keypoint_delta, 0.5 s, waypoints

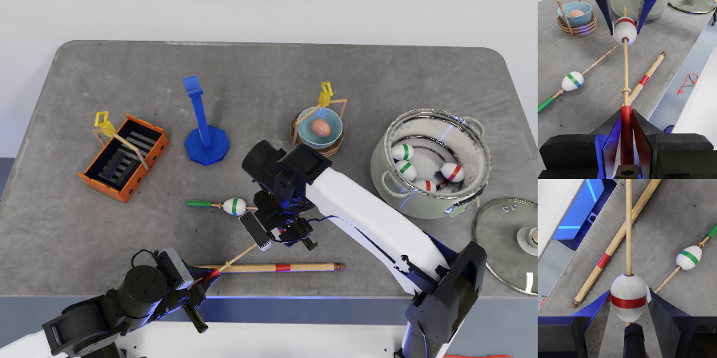R 33 707 251, -9 100 -3, -58 -2 81, 41. L -96 721 157, 64 61 47, 59 0 -81, 13. Camera 852, 2 89 45, 100 -2 0

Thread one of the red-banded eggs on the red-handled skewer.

R500500500509501486489500514 L500500500492501510507501490
